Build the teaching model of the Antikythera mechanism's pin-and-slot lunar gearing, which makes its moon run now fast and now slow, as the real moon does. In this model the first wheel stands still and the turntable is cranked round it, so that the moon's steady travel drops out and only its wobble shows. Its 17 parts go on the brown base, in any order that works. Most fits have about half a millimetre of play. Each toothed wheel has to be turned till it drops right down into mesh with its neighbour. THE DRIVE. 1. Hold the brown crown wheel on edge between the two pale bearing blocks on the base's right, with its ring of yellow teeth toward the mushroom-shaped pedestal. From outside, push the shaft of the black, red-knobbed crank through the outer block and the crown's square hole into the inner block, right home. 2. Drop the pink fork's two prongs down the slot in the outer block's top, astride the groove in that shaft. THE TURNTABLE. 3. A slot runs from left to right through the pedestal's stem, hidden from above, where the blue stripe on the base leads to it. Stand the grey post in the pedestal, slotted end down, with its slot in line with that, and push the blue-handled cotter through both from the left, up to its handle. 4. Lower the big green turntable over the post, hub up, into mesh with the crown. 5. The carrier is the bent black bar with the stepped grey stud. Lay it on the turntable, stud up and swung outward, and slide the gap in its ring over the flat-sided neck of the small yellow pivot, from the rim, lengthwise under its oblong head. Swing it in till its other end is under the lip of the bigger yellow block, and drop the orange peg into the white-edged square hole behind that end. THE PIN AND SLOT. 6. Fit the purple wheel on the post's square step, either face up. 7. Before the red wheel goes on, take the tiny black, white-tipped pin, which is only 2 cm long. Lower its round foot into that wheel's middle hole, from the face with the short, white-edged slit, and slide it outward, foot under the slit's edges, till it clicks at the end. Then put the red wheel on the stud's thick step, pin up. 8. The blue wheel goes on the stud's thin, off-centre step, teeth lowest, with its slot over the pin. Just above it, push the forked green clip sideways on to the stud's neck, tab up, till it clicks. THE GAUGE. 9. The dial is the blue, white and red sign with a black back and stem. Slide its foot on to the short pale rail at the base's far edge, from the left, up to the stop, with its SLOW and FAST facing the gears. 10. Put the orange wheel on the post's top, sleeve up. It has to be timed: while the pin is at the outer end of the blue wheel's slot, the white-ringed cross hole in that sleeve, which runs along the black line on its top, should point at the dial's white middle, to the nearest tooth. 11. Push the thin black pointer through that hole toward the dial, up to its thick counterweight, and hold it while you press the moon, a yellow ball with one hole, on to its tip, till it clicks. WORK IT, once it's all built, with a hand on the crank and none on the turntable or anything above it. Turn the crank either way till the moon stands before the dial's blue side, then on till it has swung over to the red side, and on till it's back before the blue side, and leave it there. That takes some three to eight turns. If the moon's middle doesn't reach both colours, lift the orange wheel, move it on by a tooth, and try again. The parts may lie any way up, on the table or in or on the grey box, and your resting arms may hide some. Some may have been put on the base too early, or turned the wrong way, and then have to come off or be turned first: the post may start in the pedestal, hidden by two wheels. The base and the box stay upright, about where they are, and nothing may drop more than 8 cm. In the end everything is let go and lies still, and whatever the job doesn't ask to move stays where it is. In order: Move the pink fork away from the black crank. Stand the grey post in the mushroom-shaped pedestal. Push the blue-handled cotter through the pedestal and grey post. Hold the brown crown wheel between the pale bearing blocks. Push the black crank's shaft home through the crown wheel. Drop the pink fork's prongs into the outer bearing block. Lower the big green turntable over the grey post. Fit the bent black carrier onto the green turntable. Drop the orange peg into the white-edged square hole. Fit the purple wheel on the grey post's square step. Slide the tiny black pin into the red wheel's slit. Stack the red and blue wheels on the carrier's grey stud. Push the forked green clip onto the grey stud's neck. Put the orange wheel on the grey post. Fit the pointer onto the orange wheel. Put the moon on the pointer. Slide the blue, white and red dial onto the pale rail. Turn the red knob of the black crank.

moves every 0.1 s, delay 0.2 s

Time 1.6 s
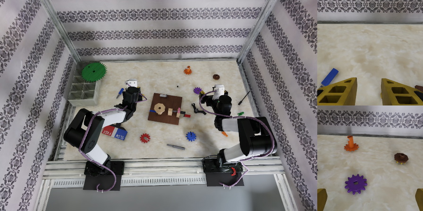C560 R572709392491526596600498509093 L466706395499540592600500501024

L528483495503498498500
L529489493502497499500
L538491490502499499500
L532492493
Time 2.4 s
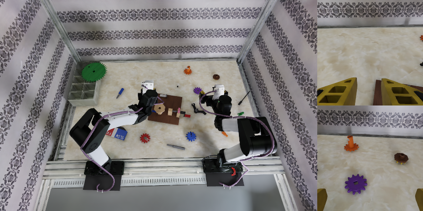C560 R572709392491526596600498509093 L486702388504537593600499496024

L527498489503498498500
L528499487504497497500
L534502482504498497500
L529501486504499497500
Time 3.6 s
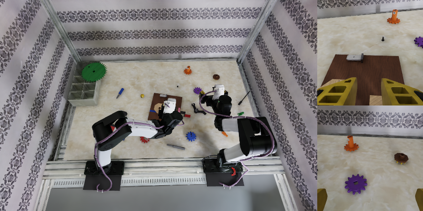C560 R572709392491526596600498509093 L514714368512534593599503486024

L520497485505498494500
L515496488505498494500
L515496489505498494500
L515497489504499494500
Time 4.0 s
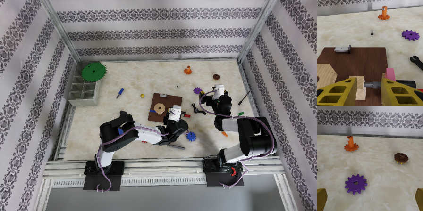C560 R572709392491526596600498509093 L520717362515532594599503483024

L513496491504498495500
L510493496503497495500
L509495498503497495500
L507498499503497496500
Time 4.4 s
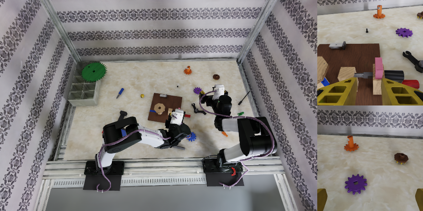C560 R572709392491526596600498509093 L522718359516531594598503482024

L506502498503498497500
L506503497502498497500
L506502497502498497500
L505500498502498497500
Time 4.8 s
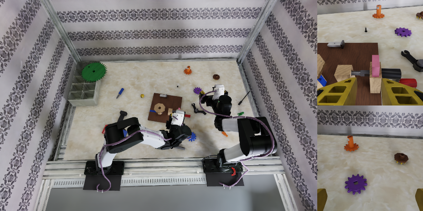C560 R572709392491526596600498509093 L523720358516531594598502482024

L505499499503498497500
L504497500503498496500
L504496500503498497500
L503496500502498497500
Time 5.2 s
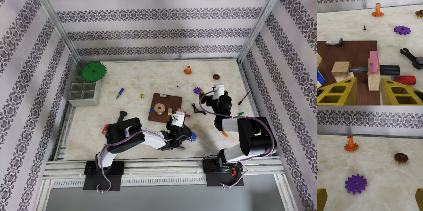C560 R572709392491526596600498509093 L524721358517530594598502482024

L502497499502498498500
L503498499502498498500
L503497500
L503497501
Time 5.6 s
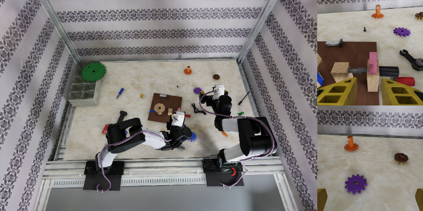C560 R572709392491526596600498509093 L524721358516529594599501483024

L502496501
L501497501
hold
hold
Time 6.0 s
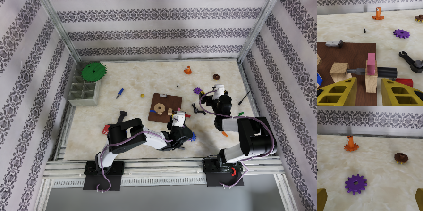C560 R572709392491526596600498509093 L524720358515528595599500484024

hold
L503501508499502500500
L506502515499503500500
L508503519499504501500
L506505517499504502500
L503506515499504503500
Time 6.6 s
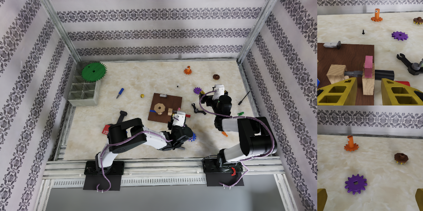C560 R572709392491526596600498509093 L526719360516527595599498484024

L503506513499504502500
L503506513499503502500
L503506514499503502500
L502506512499503502500
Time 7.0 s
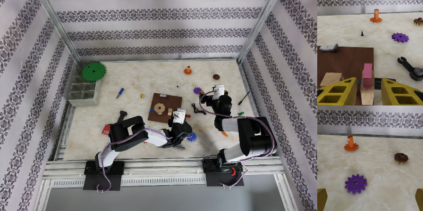C560 R572709392491526596600498509093 L526720363517527595598498483024

L502505511499503502500
L502505511499502502500
L502505511499502502500
L502505509499502502500
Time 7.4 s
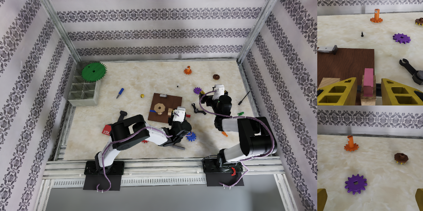C560 R572709392491526596600498509093 L526721366517527595599498483024

L501505507499502502500
L501504505499503502500
L501504505499503502500
L500504505499503502500
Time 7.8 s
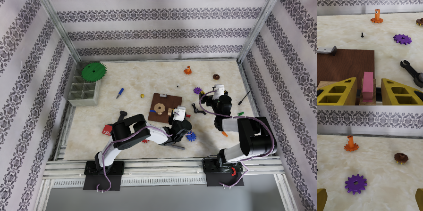C560 R572709392491526596600498509093 L526721366517527595599498483024

L500504505499502503500
L499504504499502502500
L500504502
L501502500
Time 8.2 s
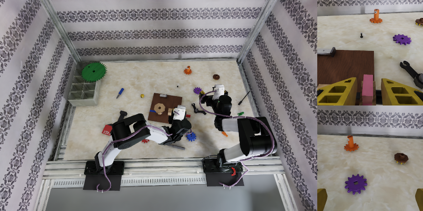C560 R572709392491526596600498509093 L526721368518527595598499482024

L500502499
hold
hold
hold
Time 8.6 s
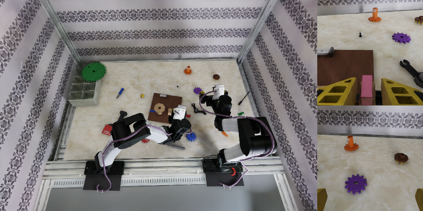C560 R572709392491526596600498509093 L527722368519528594598499481024

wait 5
L499501499500499500484
L499501498500499500483
L499501498500499500492
L501501498
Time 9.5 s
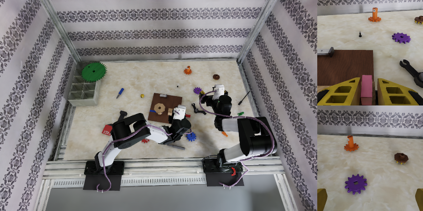C560 R572709392491526596600498509093 L526722368518528594598500482010

L501501498499500500490
L500501498499500500490
L500501498499500500491
hold
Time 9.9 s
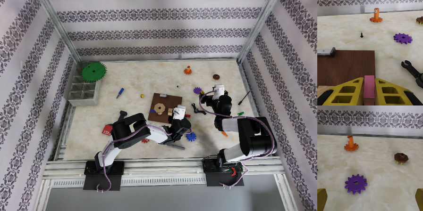C560 R572709392491526596600498509093 L526722368518528594598499482009

hold
L499498499
L499496499
L499491499
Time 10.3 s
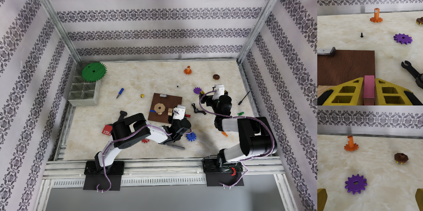C560 R572709392491526596600498509093 L526722368518528595598498482009

L499486499499501502491
L499480500
L500474500
L500474500
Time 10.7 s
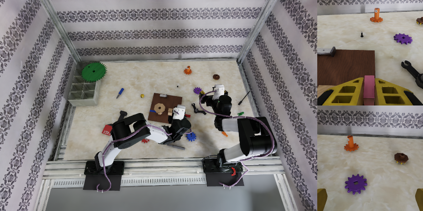C560 R572709392491526596600498509093 L526722368518529594598499482009

L501475500
L501475501502499498491
L501475502503499497491
L500475502503499497491
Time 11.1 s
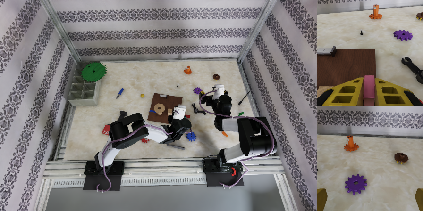C560 R572709392491526596600498509093 L526722367518531593598501481009

L500475502503499497491
L501476502503499497491
L501482502502499498491
L501492502
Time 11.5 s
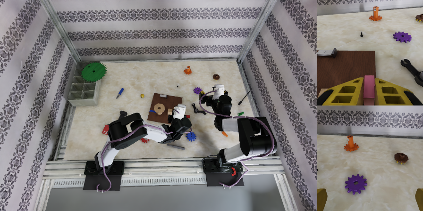C560 R572709392491526596600498509093 L526716367519529594598499481009

hold
L499502500
L500502500
hold
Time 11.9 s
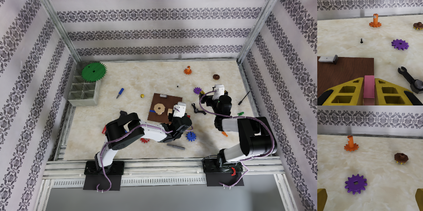C560 R572709392491526596600498509093 L526715368518529594598499481009

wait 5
L500502500
L505505498498503507491
L510508497495507515491
L512506498493509520491
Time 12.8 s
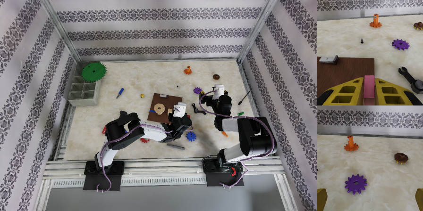C560 R572709392491526596600498509093 L526715368518529594598500481009

L513507499491512524491
L510508497489513526491
L509508495488514527491
L504506493487514527491
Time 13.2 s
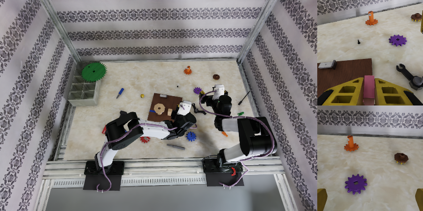C560 R572709392491526596600498509093 L531713368519537591595516473009

L500504493486514527491
L495504492485514526491
L491501491485513526491
L488501489485513525491
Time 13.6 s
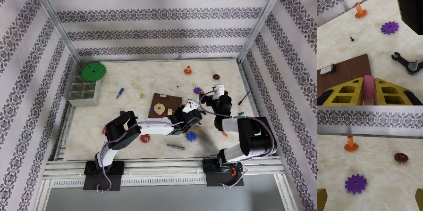C560 R572709392491526596600498509093 L535711367520551584585534459009

L486500487485513524491
L482503485484514524491
L480505484483514523491
L478507483482513523491
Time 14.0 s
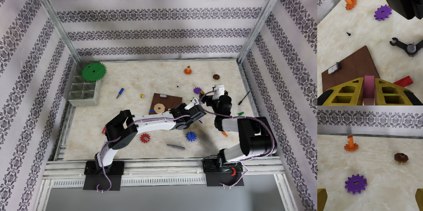C560 R572709392491526596600498509093 L534710364516564575570546445009

L477507481482513522491
L476511480482513521491
L474517478481513522491
L473521477480513522491
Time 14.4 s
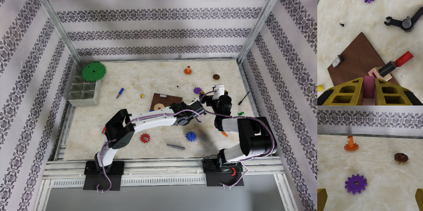C560 R572709392491526596600498509093 L530709360511576564553549431009

L474523477479513521491
L474529476478513521491
L472535474477512521491
L472541473476512522491
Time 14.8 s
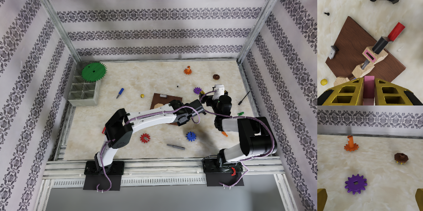C560 R572709392491526596600498509093 L524711355505586551536546419009

L471545472475512522491
L470544470474512522491
L468542469474511521491
L467538467473510520491
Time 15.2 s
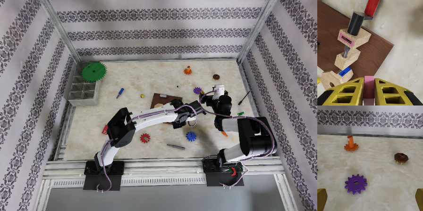C560 R572709392491526596600498509093 L519719349495594535518535408009

L466536466473510520491
L471530473478506516491
L471527474479505516491
L470525474479504515491
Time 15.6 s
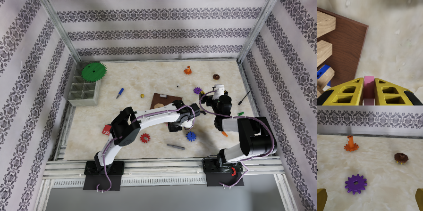C560 R572709392491526596600498509093 L514726343485597520504521402009

L472522477481503514491
L475525480484501512491
L478526483486500511491
L480525484488499510491
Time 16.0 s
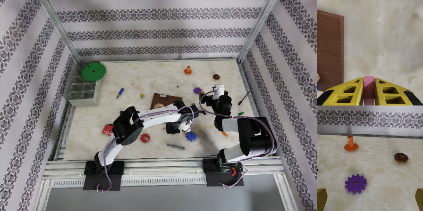C560 R572709392491526596600498509093 L511729340480597511499511401009

L479527485488499510491
L480526485489498509491
L480527486490498509491
L481528486490498509491
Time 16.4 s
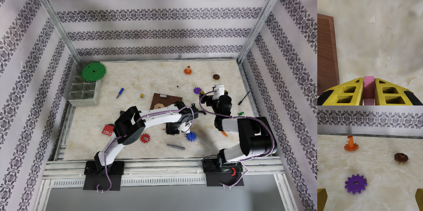C560 R572709392491526596600498509093 L511731339479597509497509400009

L482528487491498508491
L483528488491498507491
L484525488492498506491
L486522489492498506491
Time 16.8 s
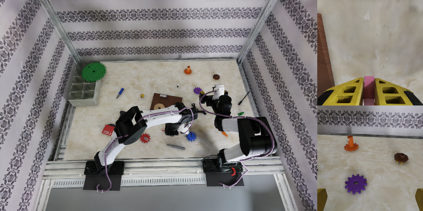C560 R572709392491526596600498509093 L509734338476597508497507400009

L486520489492498506491
L486519489492498506491
L486519489492498506491
L486519489492498506491
